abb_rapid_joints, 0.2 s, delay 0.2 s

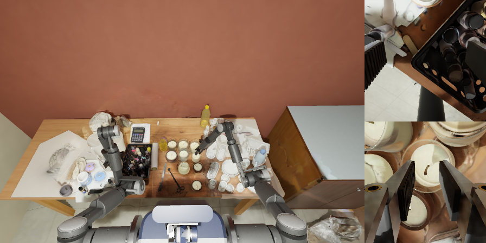R joints -45 87 74 -69 34 105 -9, 574 -122 94, 1 35 -94, 50 -81 -30, 25. L joints -130 -106 88 -103 23 146 -31, 450 410 172, -7 0 -100, 65 -76 -5, 74. Camera -68 1 1277, 62 -1 -79, -2 -100 0
T_ROB_R: MoveAbsJ [-44.5,87.2,74.5,-69.0,34.4,105.3,-8.8], vmax, fine, tool0;
T_ROB_R: g_MoveTo 24.7;
T_ROB_L: MoveAbsJ [-130.4,-105.8,87.5,-102.8,23.1,146.0,-30.8], vmax, fine, tool0;
T_ROB_L: g_MoveTo 73.5;

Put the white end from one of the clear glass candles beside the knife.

T_ROB_R: MoveAbsJ [-44.9,87.0,74.3,-69.1,34.2,104.9,-9.0], vmax, fine, tool0;
T_ROB_R: g_MoveTo 23.6;
T_ROB_L: MoveAbsJ [-130.6,-105.7,87.5,-102.4,23.1,145.9,-30.8], vmax, fine, tool0;
